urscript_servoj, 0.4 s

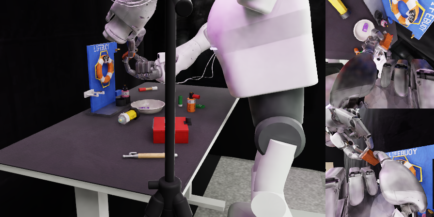R joints 68 -28 -8 76 67 26 -11, 488 64 250, 39 51 77, 11 -85 51, 22, tips -49 -80 194, -46 -112 195, -28 -78 95, -8 -81 90, 11 -88 80. L joints 122 -47 -47 96 -127 -47 12, 472 75 266, 46 -43 -78, 13 -84 53, 37, tips -51 77 191, -51 126 193, -28 84 91, -7 86 85, 10 93 75. Camera -27 1183 391, 30 -91 -28, -95 -31 0
servoj([1.1819, -0.4901, -0.1344, 1.3337, 1.1643, 0.4506, -0.1957]) # right
rq_move(196) # right
set_thumb([-0.049, -0.080, 0.194]) # right
set_index([-0.046, -0.112, 0.195]) # right
set_middle([-0.028, -0.078, 0.095]) # right
set_ring([-0.008, -0.081, 0.090]) # right
set_little([0.011, -0.088, 0.080]) # right
servoj([2.1232, -0.8160, -0.8132, 1.6703, -2.2187, -0.8282, 0.2042]) # left
rq_move(154) # left
set_thumb([-0.051, 0.077, 0.191]) # left
set_index([-0.051, 0.126, 0.193]) # left
set_middle([-0.028, 0.084, 0.091]) # left
set_ring([-0.007, 0.086, 0.085]) # left
set_little([0.010, 0.093, 0.075]) # left

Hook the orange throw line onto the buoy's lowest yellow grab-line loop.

servoj([1.1812, -0.4897, -0.1337, 1.3331, 1.1656, 0.4555, -0.1963]) # right
rq_move(255) # right
servoj([2.1227, -0.8149, -0.8132, 1.6670, -2.2155, -0.8294, 0.2039]) # left
rq_move(103) # left
set_thumb([-0.055, 0.068, 0.192]) # left
set_index([-0.054, 0.133, 0.193]) # left
